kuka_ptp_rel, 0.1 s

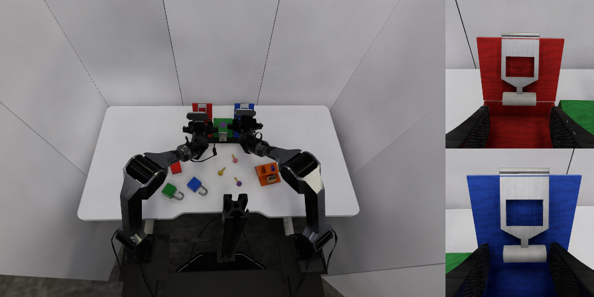R joints 31 122 -76 79 -33 -60, 515 -88 142, 88 0 -47, -1 -100 -1, 51. L joints -37 112 -68 -76 -34 56, 486 95 159, 89 -1 -46, -1 -100 0, 51. Camera -140 27 1003, 50 -2 -86, -1 -100 2

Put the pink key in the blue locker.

R: PTP_REL {A1 0.64, A2 -2.67, A3 4.00, A4 -3.49, A5 0.12, A6 3.11}
R: GRIP(51.9)
L: GRIP(52.2)
